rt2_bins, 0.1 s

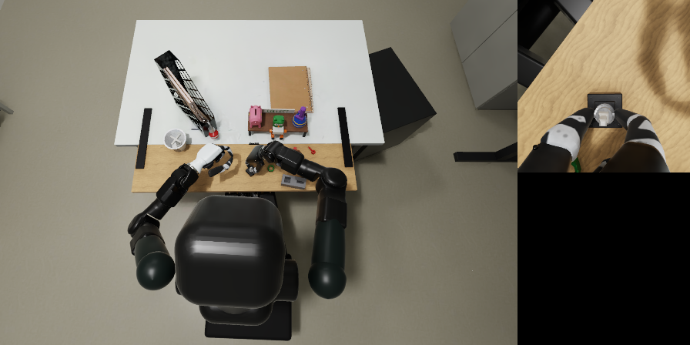R 415 1 25, -21 15 -97, 74 67 -6, 19, tips 6 53 210, 13 88 202, -3 55 138, -25 64 135, -47 75 136. L 433 75 122, 6 -93 -36, 95 -5 30, 0, tips 10 68 195, 17 122 182, 25 88 133, 47 96 126, 69 107 120. Camera 31 -35 1120, 32 0 -95, 4 -100 1

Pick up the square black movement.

0 129 127 130 129 127 127 255 128 128 128 128 128 128 128 128 128 128 128 128 128 128 128 128 128 128 128 128 128 255 128 128 128 128 128 128 128 128 128 128 128 128 128 128 128
